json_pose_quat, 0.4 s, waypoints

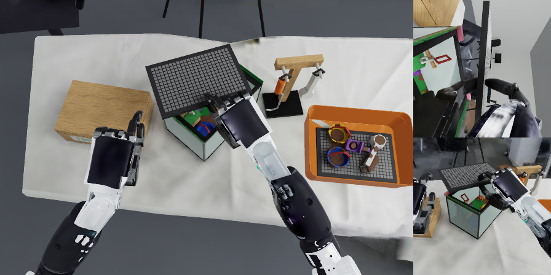R 455 21 199, 67 72 -16, 11 11 99, 6, tips 20 8 146, 12 43 143, 0 30 93, -13 21 91, -33 33 92. L 372 135 232, 89 -39 -21, 21 -5 98, 32, tips 19 11 148, 29 64 138, 28 31 78, 40 30 74, 52 31 72. Camera 143 -19 770, 37 5 -93, 12 -99 0
{"right": {"position": [0.455, 0.021, 0.199], "rotation": [0.234, 0.281, 0.707, 0.606], "gripper": 0.006, "thumb": [0.020, 0.008, 0.146], "index": [0.012, 0.043, 0.143], "middle": [0.000, 0.030, 0.093], "ring": [-0.013, 0.021, 0.091], "little": [-0.033, 0.033, 0.092]}, "left": {"position": [0.372, 0.135, 0.232], "rotation": [0.532, 0.644, 0.439, 0.333], "gripper": 0.032, "thumb": [0.019, 0.011, 0.148], "index": [0.029, 0.064, 0.138], "middle": [0.028, 0.031, 0.078], "ring": [0.040, 0.030, 0.074], "little": [0.052, 0.031, 0.072]}}

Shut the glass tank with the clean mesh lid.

{"right": {"position": [0.456, -0.019, 0.180], "rotation": [0.159, 0.183, 0.735, 0.633], "gripper": 0.000, "thumb": [0.020, 0.008, 0.147]}, "left": {"gripper": 0.040, "thumb": [0.018, 0.012, 0.147]}}
